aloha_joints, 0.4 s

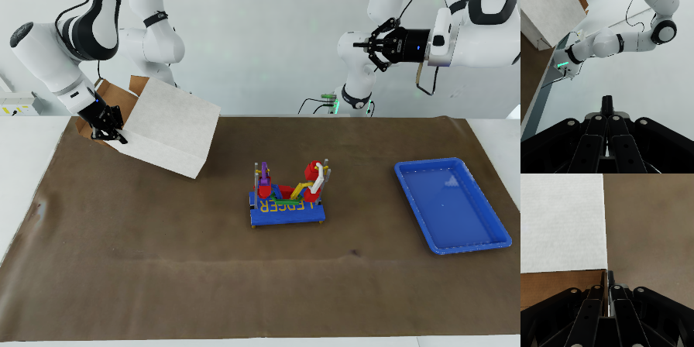R joints -12 -24 -2 -142 23 116 -101, 419 -427 176, 7 35 -93, 98 -20 0, 4. L joints -19 -23 22 -125 -58 65 45, 308 237 422, -44 -86 -25, -45 -3 89, 0. Camera 1041 -46 876, -58 3 -82, 2 100 2
[-0.332, -0.409, 0.381, -2.174, -1.009, 1.134, 0.782, 0.00, -0.214, -0.418, -0.037, -2.475, 0.395, 2.031, -1.771, 0.05]

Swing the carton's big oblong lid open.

[-0.332, -0.409, 0.381, -2.174, -1.009, 1.134, 0.782, 0.00, -0.208, -0.460, 0.281, -2.321, 0.095, 1.907, -1.314, 0.00]
